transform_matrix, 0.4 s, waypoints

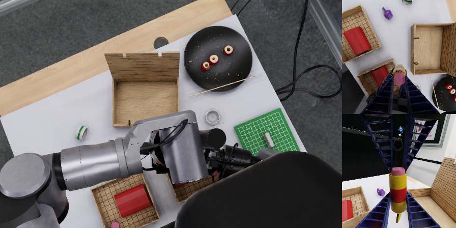R 258 17 136, 61 78 8, 78 -62 11, 30. L 258 25 192, 18 18 -97, 90 -42 9, 23. Camera 171 29 1129, 15 -7 -99, -43 -90 0
right matrix: -0.135 0.777 0.614 0.258 0.005 -0.620 0.785 0.017 0.991 0.109 0.080 0.136; gripper: 0.030
left matrix: 0.385 0.905 0.182 0.258 0.890 -0.416 0.185 0.025 0.243 0.091 -0.966 0.192; gripper: 0.023

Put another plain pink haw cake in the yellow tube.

right matrix: -0.135 0.778 0.613 0.258 0.005 -0.618 0.786 0.017 0.991 0.110 0.079 0.137; gripper: 0.018
left matrix: 0.381 0.905 0.191 0.258 0.890 -0.414 0.188 0.025 0.250 0.098 -0.963 0.191; gripper: 0.038
